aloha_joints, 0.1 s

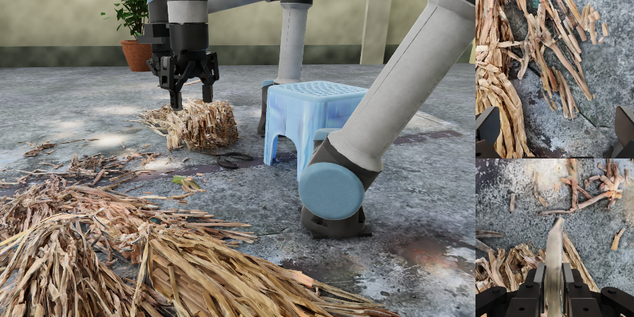R joints -172 -93 105 -102 -86 -57, 434 -169 259, -1 7 -100, 91 -42 -4, 11. L joints -205 -117 117 -89 -91 17, 323 381 299, -1 0 -100, -66 -75 1, 85. Camera 297 1131 455, -8 -93 -35, -100 9 0
[-3.572, -2.048, 2.046, -1.560, -1.580, 0.290, 1.00, -2.998, -1.620, 1.841, -1.788, -1.501, -0.992, 0.13]

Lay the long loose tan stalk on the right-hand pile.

[-3.572, -2.048, 2.046, -1.560, -1.580, 0.290, 1.00, -3.107, -1.738, 2.015, -1.831, -1.493, -1.317, 0.00]
